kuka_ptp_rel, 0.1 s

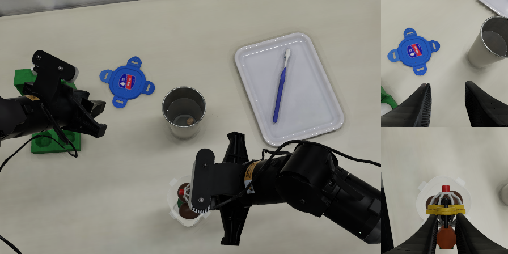R joints 45 79 -66 15 57 -37, 197 -25 240, 11 49 -87, 97 -22 0, 17. L joints -5 93 -70 -38 49 51, 385 159 213, 39 -47 -79, -63 -76 14, 32. Camera 90 17 914, 31 -4 -95, -13 -99 0

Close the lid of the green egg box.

R: GRIP(11.4)
L: PTP_REL {A1 0.47, A2 2.73, A3 -2.94, A4 3.61, A5 -1.27, A6 -5.60}
L: GRIP(20.7)
